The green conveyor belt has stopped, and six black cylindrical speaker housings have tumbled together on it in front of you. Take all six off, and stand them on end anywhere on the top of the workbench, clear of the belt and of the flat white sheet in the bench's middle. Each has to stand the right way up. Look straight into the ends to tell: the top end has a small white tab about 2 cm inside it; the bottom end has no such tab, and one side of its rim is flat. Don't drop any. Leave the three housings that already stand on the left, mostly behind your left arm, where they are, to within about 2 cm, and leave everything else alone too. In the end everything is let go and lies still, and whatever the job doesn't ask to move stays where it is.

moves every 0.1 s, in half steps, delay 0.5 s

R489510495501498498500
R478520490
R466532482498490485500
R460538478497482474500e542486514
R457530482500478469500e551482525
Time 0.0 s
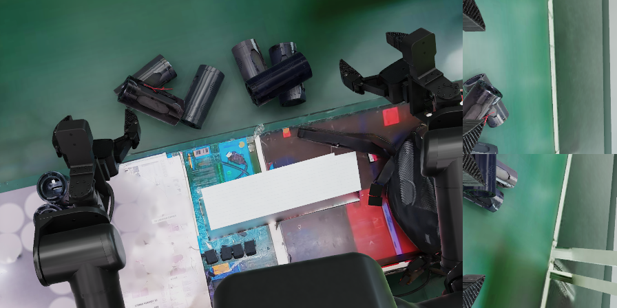C580 R564752356457558569585501553106e597711229 L434751322490556582599499512105e458714190

R461528483501476467500
R457524484501476467500
R460520487501476467500
R458518486500476469500
R460516487500476469500
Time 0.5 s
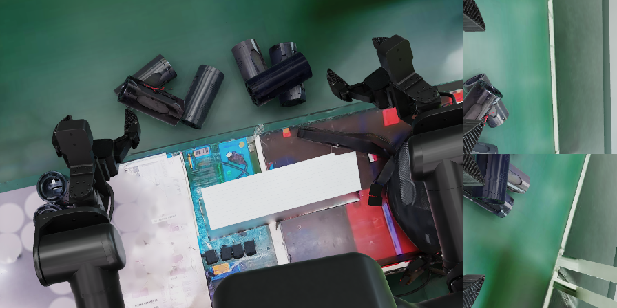C580 R558759353460565565579487560106e601710231 L434751322490556582599499512105e458714190

R458516486500474469495
R458514488502474469495
R460514487503474468492
R460516487501476467494
R462514487501476467493
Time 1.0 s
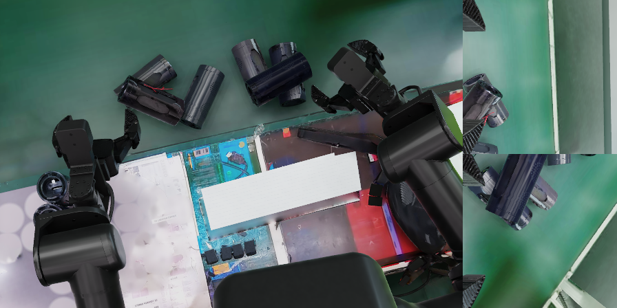C580 R549765349469575558559467574106e607707241 L434751322490556582599499512105e458714190

R462512489502474469495
R463512490503474468500
R465512490503476468500
R463508492503476468500
R463508492503474468500
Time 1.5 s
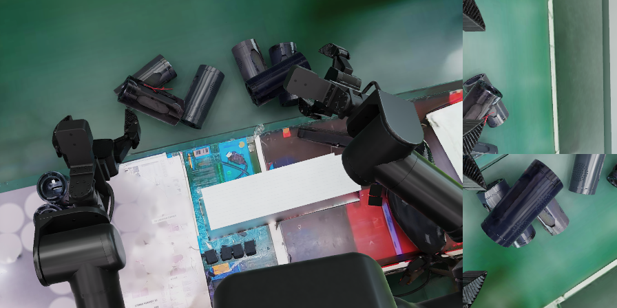C580 R540769346480582554530453583097e606704255 L434751322490556582599499512105e458714190

R461506491505474468500
R463508492505476468500
R465506492504476470500
R470504496503480474500e458496525
R480502498504486480500e466502511
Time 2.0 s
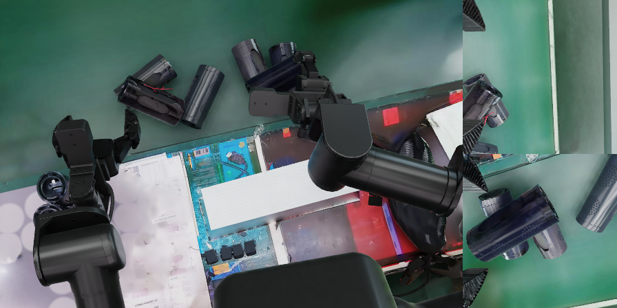C580 R532772343492585552498448585094e599701269 L434751322490556582599499512105e458714190

R483506495502488484500
R484504498502488486500
R484502498502490486500
R488500499501492490500
R487502501502494492500e485508494
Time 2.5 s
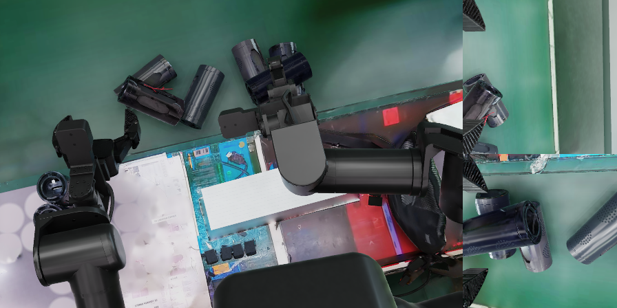C580 R524773341503584554471449581094e590698278 L434751322490556582599499512105e458714190

R489504503503494490500e484510491
R493510494500496494500
R497504497
hold
hold
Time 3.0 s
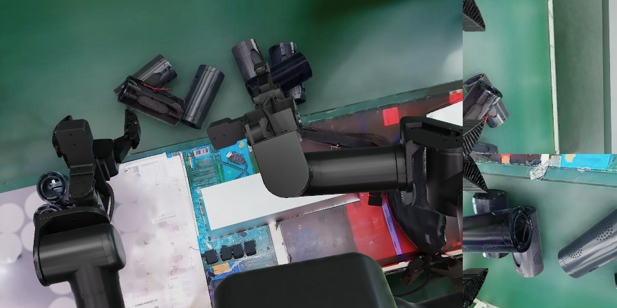C580 R521773341507582556459451577094e584698280 L434751322490556582599499512105e458714190

hold
R498508506
R499518512501500496500
R501530519
R498536520501502496500 Le463494492
R502538521 Le455492491
R498538520
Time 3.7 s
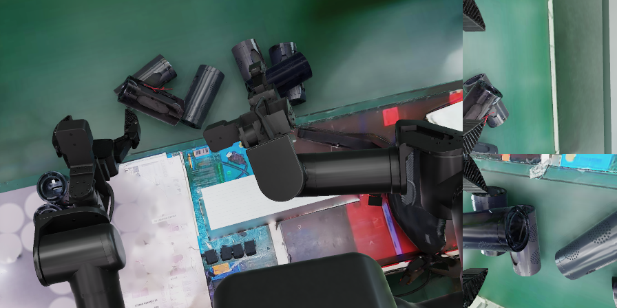C580 R520775341508582557456452576094e582699279 L434751322490556582599499512105e457714190

R501532517
R501526513
R502518509 Le472494496
R501512504 Le468492495
R499506502500500500460
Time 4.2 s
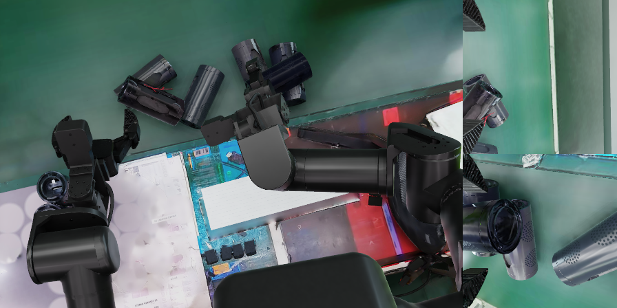C580 R520783346510581557455452576094e577701278 L434751321490556582599499512105e452713188

R500504500500500500460
R501502498500500500460
R501502498498500499460
R500500500500500500471
R500500500500500500471
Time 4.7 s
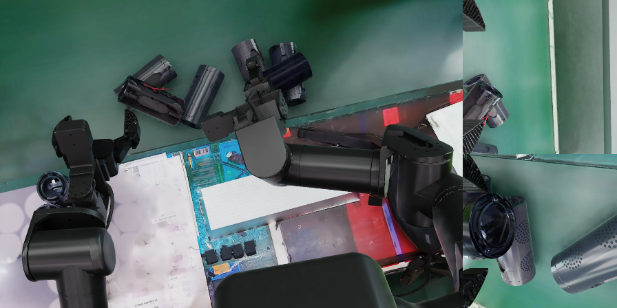C580 R520787349511581557456452576089e575701277 L434751321490556582599499512105e449712188

R500500500500500500471
R499486496 L511506499499506504500
R500472494 L521514498498512508500
R487456486 L525520499496522515500
R479450478 L523522500495530519500e438480499
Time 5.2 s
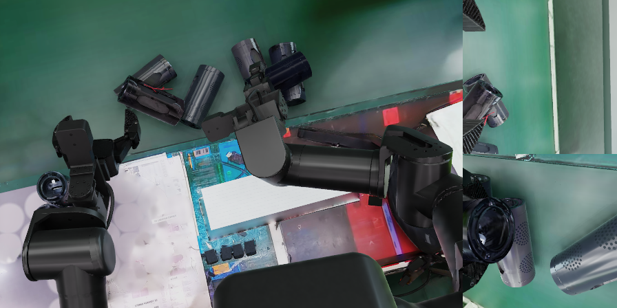C580 R520787349511581557455453576060e575701277 L434751322491556582599499512105e448712188

R463460462500498508490 L518518503496532522500e432478506
R458470457499498512490 L515516504496532522500
R459480453495498524490 L516514502495532519500
R458488451491496531490e544522462 L513512504495530519500
R463490454488496534490 L513512506494530521500
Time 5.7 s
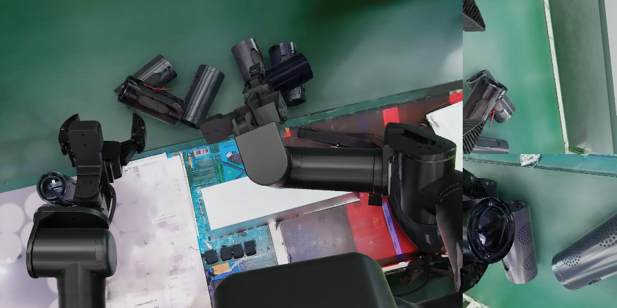C580 R518781344511582556456453576060e577701277 L438754322497558582600508498105e441710188

R463492454488496536490 L515514506494532521500
R463492454486496535490 L512512508494532521500
R461492454486496535490 L512512508494532521500
R460490458486496534490 L512510508495532519500
R462492456484496533490 L512512508493532519500
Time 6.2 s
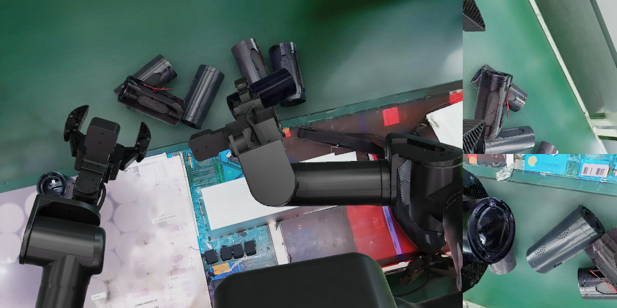C580 R507776333492585552463449578060e582703273 L442758322508562578592525470105e427704191

R460492458484496533490 L510512507492532521500
R462494458484496533490 L512510510495532519500
R462494458483496532490 L512512510495530519500
R464496459481496530490 L509512511493530519500
R461494462481496530490 L511510511493532519500
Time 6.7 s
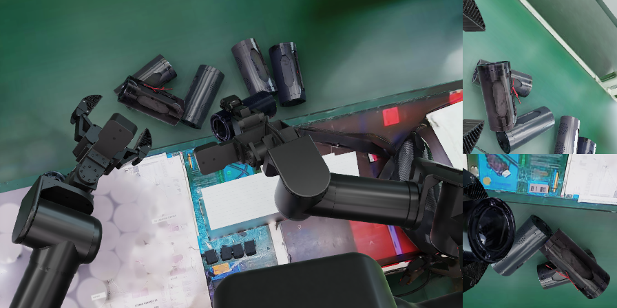C580 R496775320463584539474450583060e592707263 L445761324519568571574538444105e417698199

R461498460481496530490 L507510512493532519500
R461498460479498529490 L509512511493532519500
R459498459477498529490 L507510512495532519500
R457498461478498527490 L509510513493532519495
R459500461478500527490 L509512513493532519495
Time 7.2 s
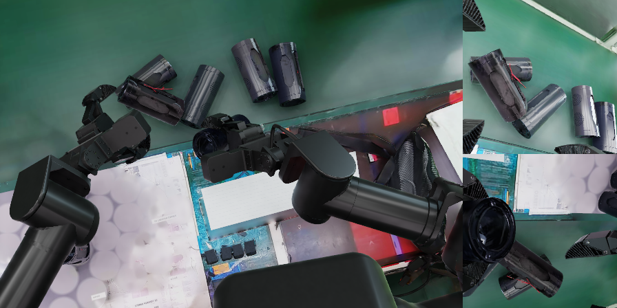C580 R484774308439575523483459590060e596708255 L448764326525576560548544424105e412693209

R456498458477500529490 L508510515493532517493
R458500459475500528490 L506512514493532517495
R460502464476500525490 L504512516493532517495
R467500470480502519490 L505512512494528515500
R477500479488502513490 L501506511497518510500
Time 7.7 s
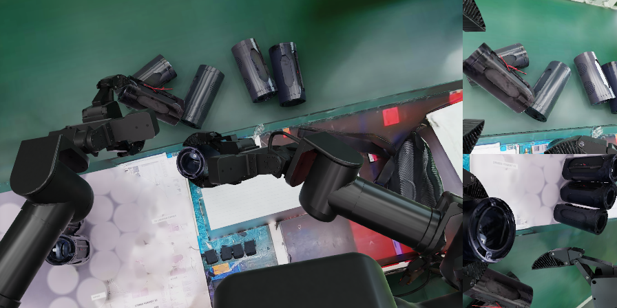C580 R473773297421560508489474596060e595710250 L450767328527584547516544412103e411690219

R482498482490500512490 L502508509495520509500
R482498484489500511490 L502510507495522511500
R483498487489502509490 L502508509497520512500
R484498489493502509490 L500510506495520511500
R486498490493500509490e495500511 L500510506495520509500
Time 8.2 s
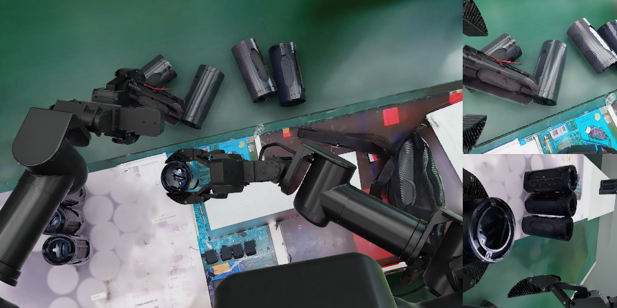C580 R465773288410544499493489599060e590712246 L452770331527590535489540409096e412687229

R488498490494500507490e496498513 L500510508495520509500
R493498496 L499506504496512507500
R492498498497500503490 L500508506498512506500
R490498497496502505490 L501512504498516508500
R490498497 L499508504498512506500
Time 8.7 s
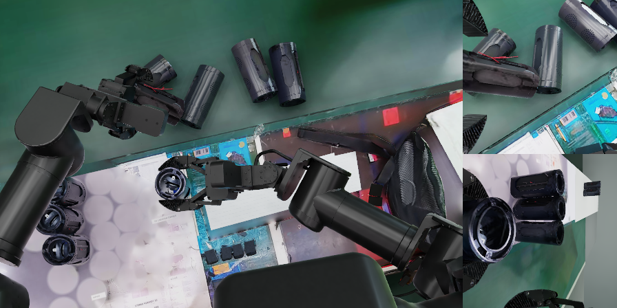C580 R461774284407537496495498600060e586713245 L452773332524593527468534411096e415685236

R494496498e501498511
R498496499e503498511
R499496502
R499494504
R499494504
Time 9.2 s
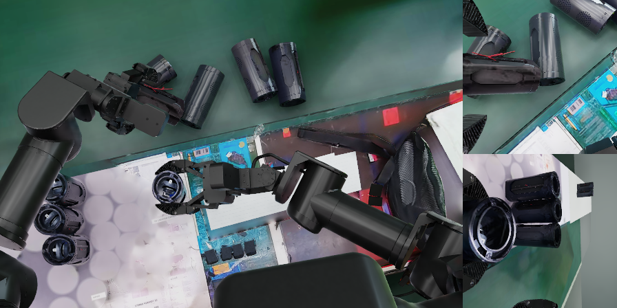C580 R459774283406534495495500600060e585713247 L452775333522595521455529415096e418684242

R499494504
R499494504
R499494504
R499494504
R498496501
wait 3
R500502500 L501512504
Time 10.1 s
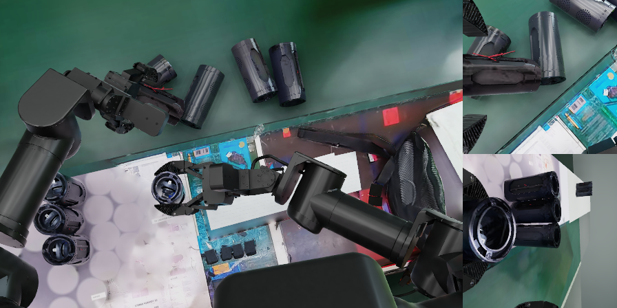C580 R459774283406534495495500600060e585713247 L452775333522595521455529416096e418684243

R500508500 L502524509
R498510499 L501538513499498502500
R498510499 L498546516
R498508499 L498550516
R498508499e498496516 L494548515
R497506497e499496518 L492538512
R501508498 L493532510
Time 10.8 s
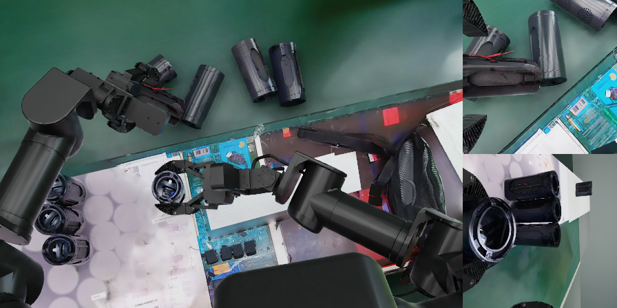C580 R459775283406534496495500600060e585713248 L452779335521595522455529416096e422685246

R502506501 L494522507
R502504501 L495514503
R500502500500500500529 L496506501500498500460
R500502500500500500529 L498502501500500500460
R500500500498500499526 L498502499500500500460
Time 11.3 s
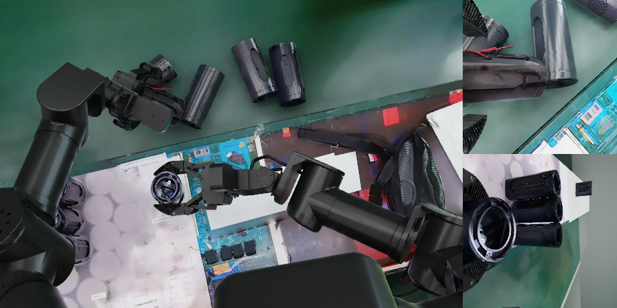C580 R459777283406534495495500600060e584713250 L452790339521595522455529416096e431686253

R502504499498500499512 L498500499499500502460
R502504499 L500500500500500500469
R502506501 L500500500500500500469
R502506501 L500500500500498500469
R500504500
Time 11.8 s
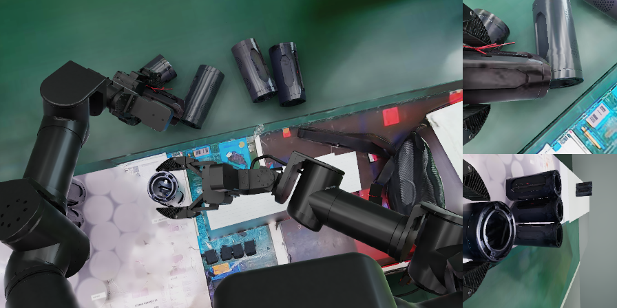C580 R459777283406533495495500600086e584713250 L452792339521595522455529415061e435685256

R516500500 L501490498
R531496500 L501482496
R553498503 L500470492501502502490
R563496503 L499464487505504505490
R570496511490506491500 L498462479508506508490
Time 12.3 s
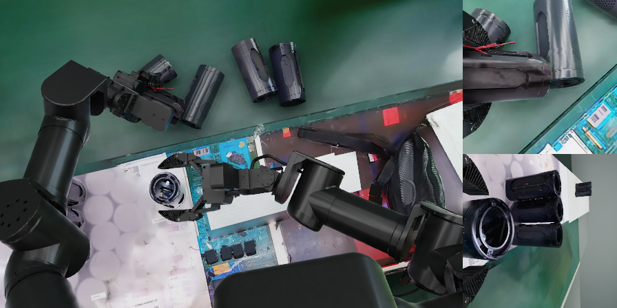C580 R459777283406533495495500600089e585712250 L451791339520595522456529415061e434685254

R570496518483512485500 L496464470509506513490
R566494525480516484500 L496466463508506515490
R565496529478518483500 L496468462509508513490
R563500534480518484500 L492472460510508515490
R562502538480518484500 L489476457510508517490
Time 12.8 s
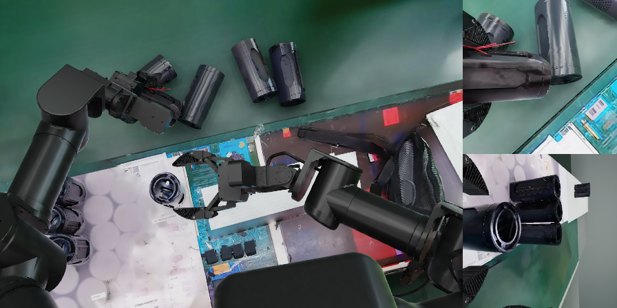C580 R470774285406535496496503600089e594710249 L449785336516596524453528417061e425685247

R561506542480520482505 L492478454510508515490
R558506543480520482505 L490480456510508515490
R556506543480520484500 L488482453510508517490
R557506547480520484500 L490484454510508517490
R557508549482520484500 L488486453512508518490
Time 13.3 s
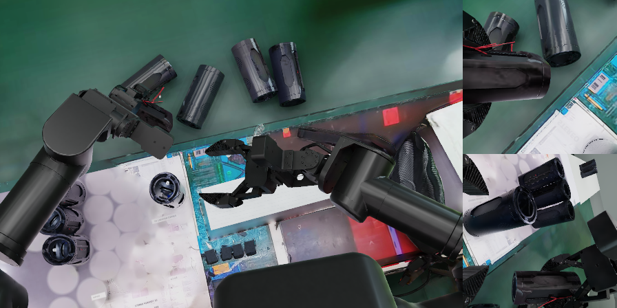C580 R486773293412547502513521597089e607706249 L446778327503595531444527422061e413685234

R556508551482522484500 L486488453512508518490
R554510553481522486500 L487490449511508520490
R554510553483522487500 L487492451511508520490
R555512555483524487500 L487494449511510520490
R552512552481522486500 L485496450511510520490
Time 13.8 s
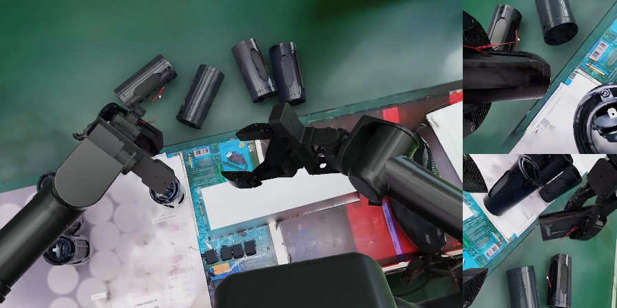C580 R499774304420559507533535587094e611703251 L442773317490591541434525429061e406683223

R551512554483522487500 L485498450511508520490
R551512556482524489500 L485500450511508520490
R552514552482526491500 L485504450511508520490
R551514554482526491500 L484506452511508520490
R550516551482524491500 L484510454511508520490
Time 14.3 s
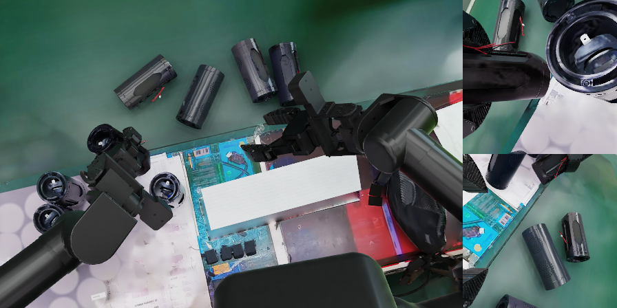C580 R512777316429570510554544572094e610702254 L437770306477582552424519437061e403681213

R549516553482524491500e465506528 L483514456511508520490
R548518551481524493500e463504529 L484518460510506517490
R544516550481526495500 L486518467508504515490
R529510531489516495500 L493512481504502509490
R523510527490514497500 L494512486502502507490
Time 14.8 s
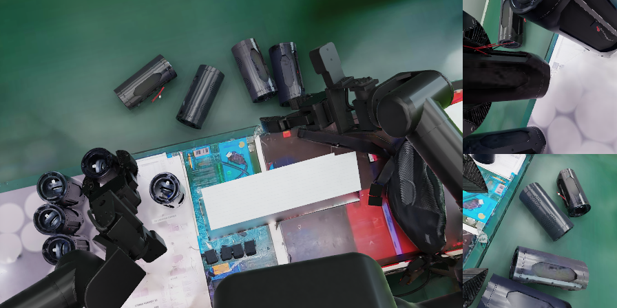C580 R524780329438577513571549551094e606703260 L433770295467570564417511445061e402682205

R525514524488514497500 L494510490506504508490
R525512522488512497500 L495512488504502507490
R516510517490510497500 L496512491503502505490
R517512515492510498500 L497508495503502505490
R513510512492508498500e500488521 L498508493503502505490
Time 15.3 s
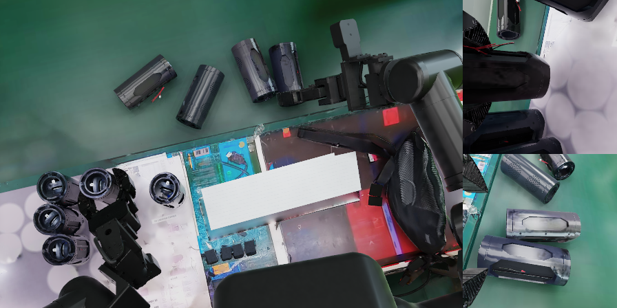C580 R533783339444582513580550532094e599703266 L430773289463561570414505450061e404684201

R512510510494506498500e503486519 L499508496
R516512511495504496500 L497508497503500503490
R515512506494504498500 L498506499
R509508505 L499504498
R504512501496502499500 L499504498
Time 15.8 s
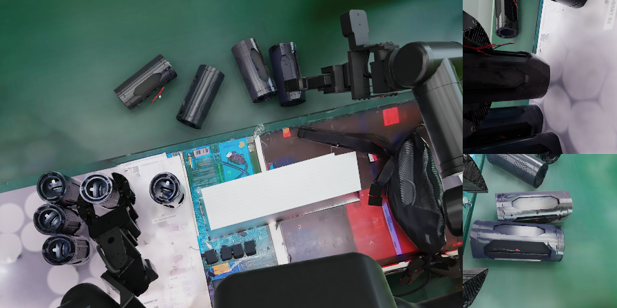C580 R537785344446583512583551520094e596701271 L430776287461557572412501452061e405686201

R504514501496504499500 L500506500501500502490
R501510498
R501506496
R503504497
R503504497
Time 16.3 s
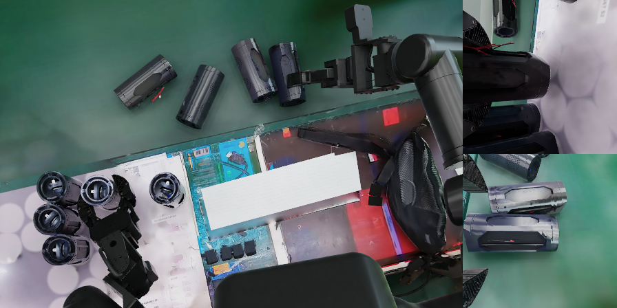C580 R539787347447584512585551516094e596699275 L429778287460556573412500452061e406688201

R503504497
R503504497
R501504496
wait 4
R497508497 L500502500
R493516496 L500508500
R484524498 L500510500
R480530498 L500510500
R478532498 L500510500
R480530498 L500510500
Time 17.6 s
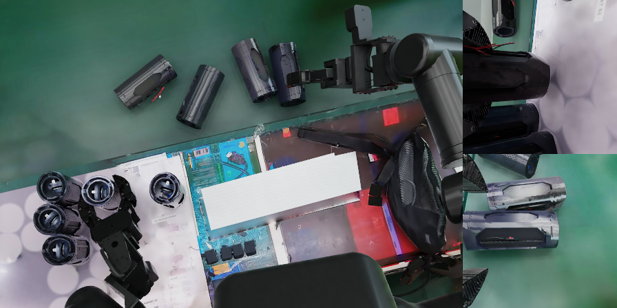C580 R539788347448585511585551515094e594699275 L429778287460555573412500452061e407689201

R484524500 L500508500
R486520498 L500506500
R490514499 L500504500
R492510500
R496504501502500501460 L500502500500500500527
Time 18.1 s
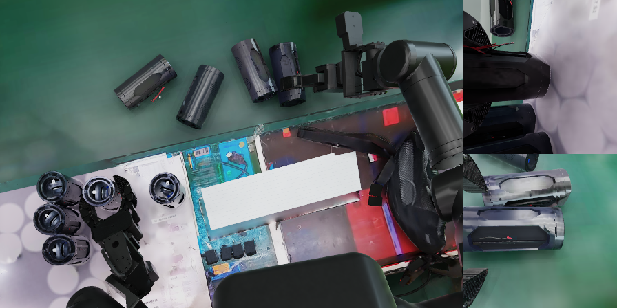C580 R535796347448584511585551515094e591699277 L429781287460555574412500452061e408690201

R498500501502498501460 L502502501501500498527
R501500498500500500460 L500502500500500500524
R500500500500500500460 L500500500500500500511
R500500500500500500472
R501500498500500500472
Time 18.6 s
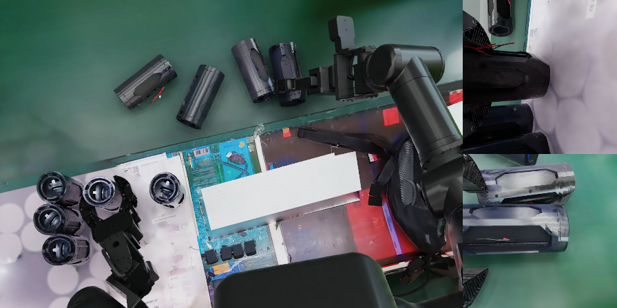C580 R532799347447584512585551515089e588699278 L429781287460555574412500452063e408690201

R501502498500500500472
hold
hold
hold
R501490498 L501484498
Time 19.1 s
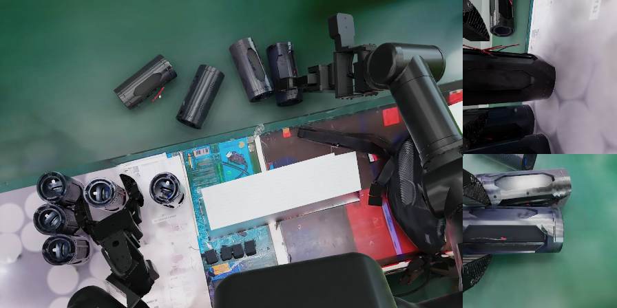C580 R532797347446583512584552515059e588699277 L429781287460554574412500452087e408689201

R501478498502498501490 L501464498
R501462502510492501490 L499442502
R502452507516486500490 L498432506
R501452504520482502490 L500426506
R498456501524482503490 L501424504
R497460497524482503490 L509430498500504485500
R496460493524480503490 L514438494497506472500
R493460490525480501490 L519450491495506467500
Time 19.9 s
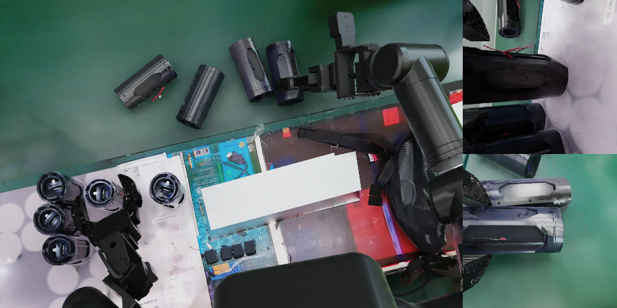C580 R532791347446583514583551522059e592700274 L429772287460555574412500452087e404684199

R485462485525482501490 L527460491493506465500
R478468475524482503490 L535468493491506464506
R476474468526482503490 L540472497489508466506
R473484463526482503490 L545474504484506467505
R468490458524482503490 L547478509482506468500
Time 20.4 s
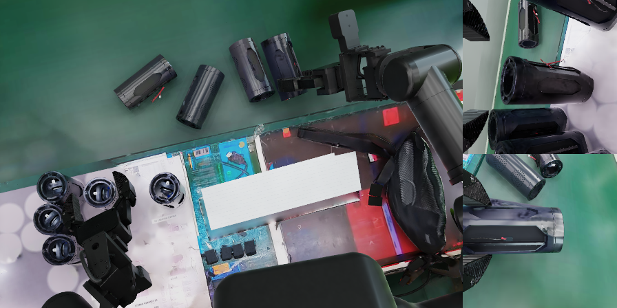C580 R531781347442578522577545546059e603701267 L432757285472562573412513455087e397671195

R467496455524484503490 L553478517481504470500
R465498455526486503490 L552484521478502473500
R464504452524486503490 L554486528475498476500
R464508452524486503490 L553488532472496480500
R465508455524488503490 L552490536472494482500
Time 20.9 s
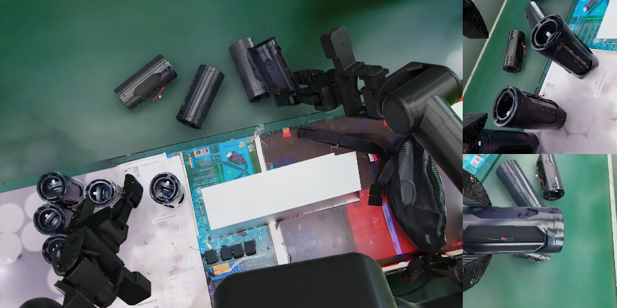C580 R525776340437571530568533565059e610701258 L444752283499577564417535456093e393660193

R464510452524490503490e496512455 L548494536471490486500
R462510452524492503490e490514456 L546498536470486489500
R460510451522494502490 L544500535469484491500
R463514454521494500490 L542500535471482494500
R461514456520494502490 L538500536471480494500
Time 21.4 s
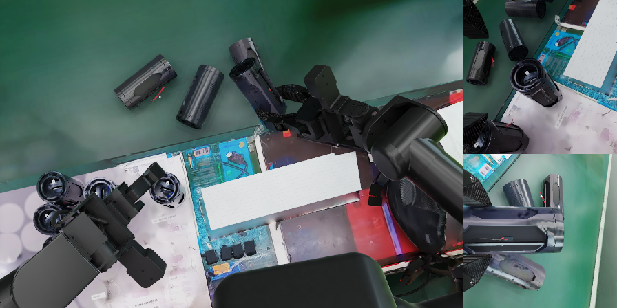C580 R517777330432562538559517579059e613702249 L458751287516589542427539444093e394663202

R460512458520498502490 L539502532470478496500
R461512456519500499490 L534504533471476500500
R462510458517500499490 L544506537477478500500
R464508465515500498490 L547508540481480501500
R477502479508500500490 L530506525489488501500
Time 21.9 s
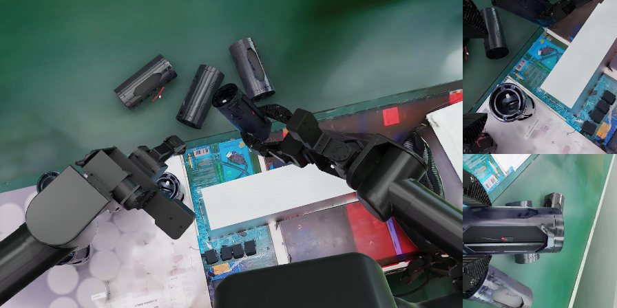C580 R508780320429553546554499584059e611705240 L469751293519597516439524424093e401676219

R480498484506500502490 L527508522
R482498491506502500490 L525510524
R480498488 L525506522
R482496489502500501490 L518506518
R487496494 L514508516
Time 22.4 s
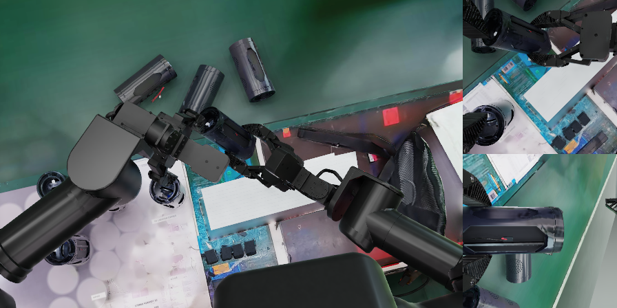C580 R500783311430548553554487583059e606708235 L479753300517599501453509412093e412684234

R485494494502500501490 L513506514
R490494497 L507504510
R490492499 L508504508
R489490501 L507504510
R488488499 L509504511
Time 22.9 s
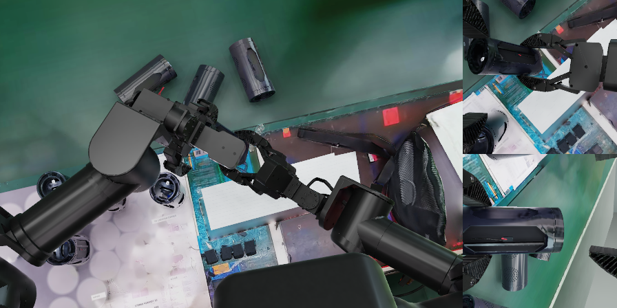C580 R496783309430546555554484583059e604709233 L485755305517599501454508412093e418686239

R487486503 L507506510
R486486504 L506506508
R491488504 L503504505
R495488505
R496490505
